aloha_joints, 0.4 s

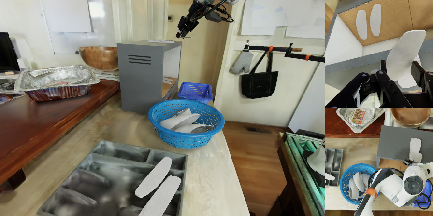R joints -20 5 -2 -106 10 145 -13, 677 -256 380, 55 -12 -83, 26 97 3, 40. Camera 403 608 401, 35 -83 -44, -92 -40 4
[-0.354, 0.090, -0.031, -1.851, 0.181, 2.535, -0.225, 0.47]

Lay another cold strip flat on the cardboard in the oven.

[-0.343, -0.096, -0.027, -2.268, 0.060, 2.708, -0.091, 0.33]
